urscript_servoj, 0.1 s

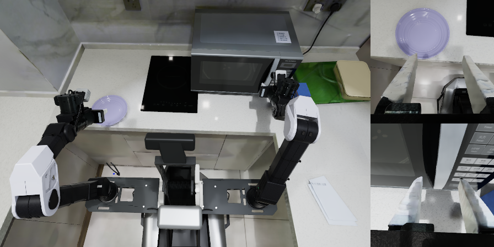R joints -12 115 -50 -39 8 -4, 483 -397 161, 91 -4 -41, -4 -100 1, 50. L joints 6 76 -45 14 -6 2, 276 351 223, 74 1 -67, 1 -100 0, 60. Camera -147 -36 888, 49 3 -87, 4 -100 -2
servoj([-0.2039, 2.0100, -0.8705, -0.6888, 0.1376, -0.0732]) # right
rq_move(129) # right
servoj([0.1112, 1.3296, -0.7892, 0.2369, -0.1121, 0.0299]) # left
rq_move(104) # left

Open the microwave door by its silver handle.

servoj([-0.1971, 2.0538, -0.9456, -0.6540, 0.1322, -0.0696]) # right
rq_move(130) # right
